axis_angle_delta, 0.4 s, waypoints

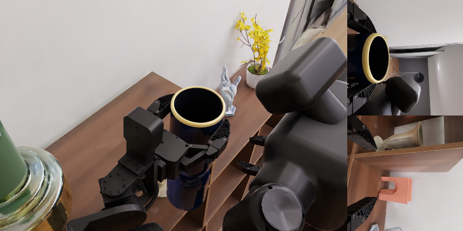R 216 -171 173, 95 16 -26, 16 -99 0, 105. L 193 132 639, 7 -100 -3, -100 -7 -4, 99. Camera -37 497 1077, 44 -52 -73, -77 -64 0

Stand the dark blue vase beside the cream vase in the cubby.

right position: 0.0 0.0 0.0; gripper: 10.5
left position: 0.1 -2.0 -15.3; rotation: -0.56 0.66 0.50 3.1; gripper: 5.9
